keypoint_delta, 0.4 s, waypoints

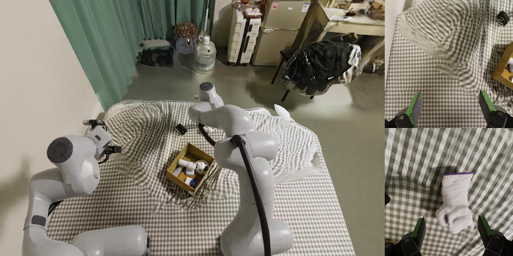R 106 1097 807, 7 99 12, 95 -11 31, 82. L -350 803 429, -3 88 48, 100 1 4, 88. Camera 1215, 1 83 56, 100 -1 0

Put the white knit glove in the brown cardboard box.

R498501506499502498507498502
